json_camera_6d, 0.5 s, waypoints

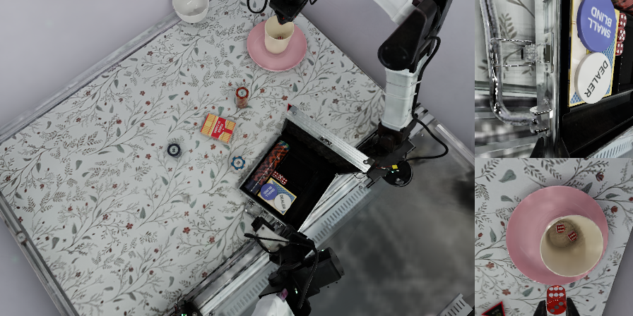R 125 -378 689, -6 6 100, 61 -79 8, 14. L 140 196 698, 12 -37 92, 52 -77 -37, 11. Camera 759, 0 -23 -97
{"right": {"position": [0.125, -0.378, 0.689], "rotation": [-0.792, -0.610, -0.008, 0.608, -0.790, 0.082], "gripper": 0.014}, "left": {"position": [0.140, 0.196, 0.698], "rotation": [-0.846, -0.523, -0.100, 0.520, -0.769, -0.372], "gripper": 0.011}}

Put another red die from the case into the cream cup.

{"right": {"position": [0.130, -0.404, 0.734], "rotation": [-0.818, -0.572, -0.056, 0.565, -0.819, 0.100], "gripper": 0.008}, "left": {"position": [0.141, 0.195, 0.703], "rotation": [-0.848, -0.520, -0.103, 0.516, -0.768, -0.379], "gripper": 0.000}}
